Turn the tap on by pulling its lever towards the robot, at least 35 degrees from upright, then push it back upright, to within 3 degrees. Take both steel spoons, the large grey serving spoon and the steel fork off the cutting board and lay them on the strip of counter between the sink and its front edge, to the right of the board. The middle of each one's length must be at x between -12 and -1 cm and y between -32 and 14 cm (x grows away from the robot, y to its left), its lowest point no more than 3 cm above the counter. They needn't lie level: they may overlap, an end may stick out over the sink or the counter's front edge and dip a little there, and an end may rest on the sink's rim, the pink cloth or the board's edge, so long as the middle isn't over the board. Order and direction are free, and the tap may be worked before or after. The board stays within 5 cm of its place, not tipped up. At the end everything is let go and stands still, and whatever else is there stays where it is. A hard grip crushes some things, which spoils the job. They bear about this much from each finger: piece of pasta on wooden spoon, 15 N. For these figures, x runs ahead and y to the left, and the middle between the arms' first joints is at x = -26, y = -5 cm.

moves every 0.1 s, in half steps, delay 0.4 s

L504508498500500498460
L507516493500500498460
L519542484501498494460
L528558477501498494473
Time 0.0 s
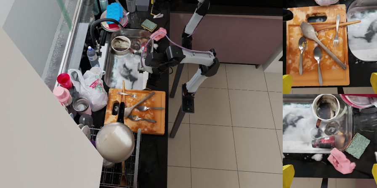C563 R517772543455589502503500600094 L509771407452588501507503600094

L539578466501498492483
L542590462501498492500
L544600459501500492500
L542604460499502492500
L530606461499502494500
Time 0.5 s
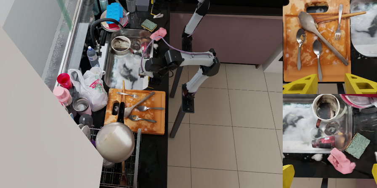C563 R517772543455589502503500600094 L513779404458591501504501600031

L518608462499502494500
L495608468500504496500
L477606474500504496500
L462588482498502498500
L458570486498500498500
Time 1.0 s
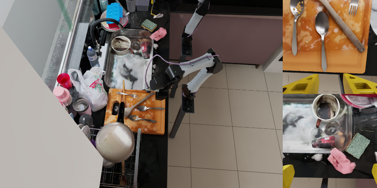C563 R517772543455589502503500600094 L524803395470596500499500600029

L467536489
L477514492
L490504497
L498504500
L502504502
